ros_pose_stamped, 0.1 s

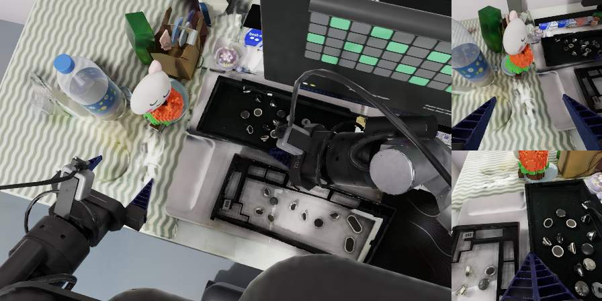R 327 89 37, 1 79 -61, 100 -5 -5, 2. L 208 326 141, 82 -12 -55, -15 -99 -2, 103. Camera 145 38 866, 19 16 -97, 27 -96 -11
right_pose: {position: {x: 0.3275, y: 0.0887, z: 0.0374}, orientation: {x: -0.657, y: -0.611, z: -0.304, w: 0.321}}
right_gripper: {position: 0.0023}
left_pose: {position: {x: 0.2082, y: 0.3264, z: 0.1408}, orientation: {x: 0.879, y: -0.071, z: 0.471, w: 0.029}}
left_gripper: {position: 0.1034}

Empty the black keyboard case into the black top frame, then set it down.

right_pose: {position: {x: 0.3197, y: 0.0938, z: 0.0662}, orientation: {x: -0.655, y: -0.598, z: -0.306, w: 0.347}}
right_gripper: {position: 0.0000}
left_pose: {position: {x: 0.2083, y: 0.3263, z: 0.1406}, orientation: {x: 0.878, y: -0.072, z: 0.472, w: 0.028}}
